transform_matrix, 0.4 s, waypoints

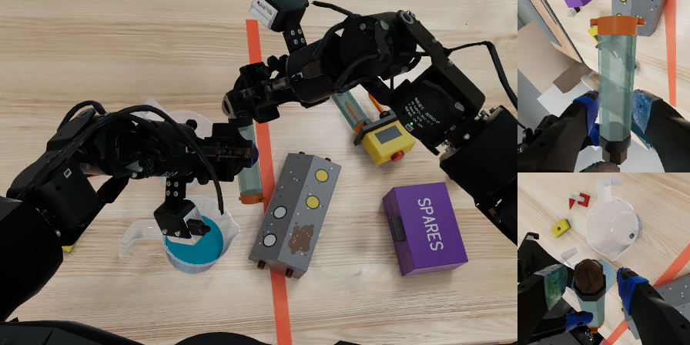R 356 72 212, 12 53 -84, 46 -78 -43, 40. L 306 69 180, 22 -78 -59, 34 62 -70, 27. Camera 1 202 865, 37 -20 -91, -8 -98 18
right matrix: 0.880 0.459 0.121 0.356 0.333 -0.780 0.530 0.072 0.338 -0.426 -0.839 0.212; gripper: 0.040
left matrix: -0.915 0.340 0.218 0.306 0.046 0.624 -0.780 0.069 -0.402 -0.703 -0.586 0.180; gripper: 0.027

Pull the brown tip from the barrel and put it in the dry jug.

right matrix: 0.878 0.464 0.118 0.355 0.338 -0.776 0.533 0.074 0.339 -0.428 -0.838 0.211; gripper: 0.000
left matrix: -0.915 0.340 0.215 0.305 0.048 0.624 -0.780 0.069 -0.400 -0.704 -0.587 0.180; gripper: 0.000
